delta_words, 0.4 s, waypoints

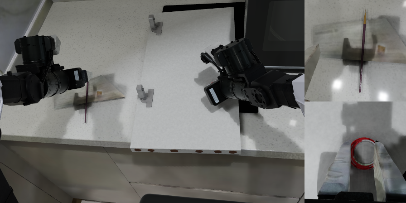R 44 653 487, -35 70 63, 87 0 49, 28. L -327 578 504, -3 73 68, 100 0 4, 101. Camera 696, -16 81 56, 98 19 0

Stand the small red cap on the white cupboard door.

R up 5 tipaway 0 close 10 L right 0 tipaway 0
